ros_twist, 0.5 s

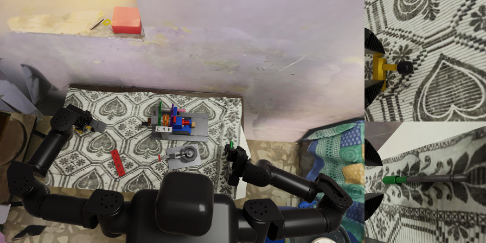R 336 -245 64, 52 -7 -85, 14 99 0, 40. L 405 529 73, 9 22 -97, -94 35 0, 37. Camera 68 15 1243, 32 1 -95, 6 -100 1

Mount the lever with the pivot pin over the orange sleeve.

right_twist: {linear: {x: 0.037, y: -0.007, z: -0.059}, angular: {x: 0.00, y: 0.04, z: 0.01}}
right_gripper: {position: 0.040}
left_twist: {linear: {x: 0.004, y: 0.013, z: -0.067}, angular: {x: 0.00, y: 0.00, z: 0.00}}
left_gripper: {position: 0.033}
